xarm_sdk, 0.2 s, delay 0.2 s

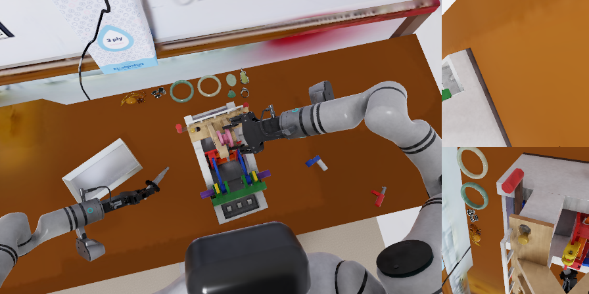R 322 -68 240, 19 73 -65, -92 -10 -38, 44. L 280 176 33, 20 -82 -53, 30 57 -76, 17. Camera 118 7 975, 25 -6 -97, -22 -97 0
right.set_servo_cartesian([322.2, -67.8, 239.9, -149.8, 41.1, -63.1])
right.set_gripper_position(579)
left.set_servo_cartesian([279.6, 176.4, 33.0, -125.0, 21.4, 179.5])
left.set_gripper_position(221)

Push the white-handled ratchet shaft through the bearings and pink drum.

right.set_servo_cartesian([322.1, -67.7, 239.8, -149.8, 41.0, -63.1])
right.set_gripper_position(0)
left.set_servo_cartesian([286.6, 157.3, 92.8, -127.0, 28.5, 169.2])
left.set_gripper_position(0)
